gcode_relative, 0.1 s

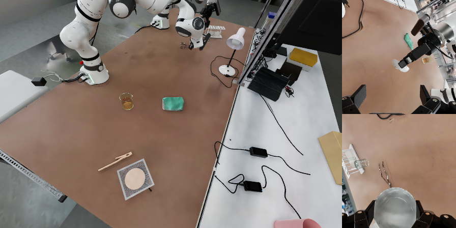R 531 46 169, -18 69 -70, -14 -72 -68, 68. L 529 210 250, 5 -88 -47, -41 -44 80, 89. Camera 825 -1092 760, -20 55 -81, 90 43 7

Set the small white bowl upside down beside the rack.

T1 G91 G1 X1.0 Y-2.4 Z7.6 A1.9 B4.3 C-3.7 S26.8
T2 G91 G1 X-0.8 Y-24.3 Z3.3 A-4.6 B0.7 C1.4 S89.0
